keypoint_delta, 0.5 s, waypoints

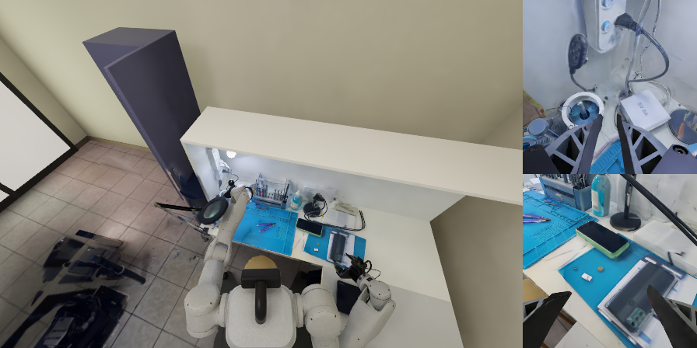R 388 1101 325, -27 58 77, 94 -2 34, 82. L -233 1055 746, -37 69 62, 86 0 52, 20. Camera 1251, -2 77 64, 100 3 0

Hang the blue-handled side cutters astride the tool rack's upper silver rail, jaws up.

L518539438636508498536504540
